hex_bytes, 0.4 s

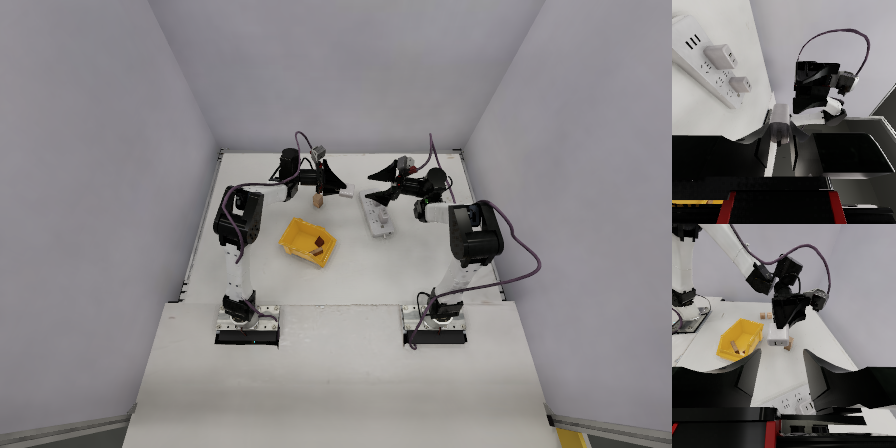R 117 743 565, -99 -6 16, 17 -12 98, 69. L 20 770 584, 99 11 6, 12 -99 -11, 29. Camera 974, 0 87 49, 100 0 0

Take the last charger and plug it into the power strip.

7FB8087F87EF8087FE3EF86E82785B6EB863779FFF
